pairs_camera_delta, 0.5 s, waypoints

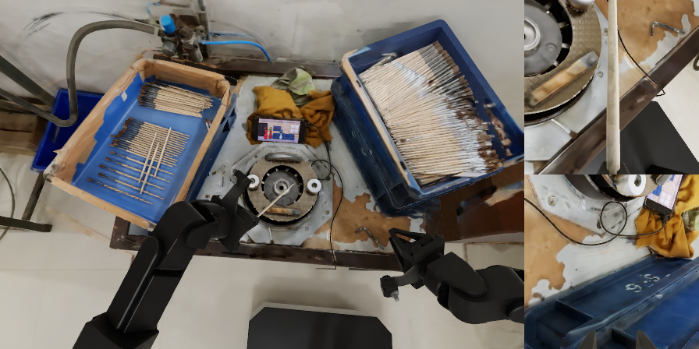R 276 129 651, -36 -42 84, -25 -82 -52, 19. L -17 97 654, 65 7 75, 64 47 -60, 3. Base. Camera 886, 1 -29 -96

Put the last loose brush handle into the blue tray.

R: position x=+122 y=+29 z=-31 rotation rx=-5.6 ry=-4.9 rz=+0.9 grip=+1 | L: position x=-113 y=-73 z=+11 rotation rx=+9.8 ry=-17.3 rz=-7.9 grip=-3 | base forward=+0 left=+0 turn_left=+0.0
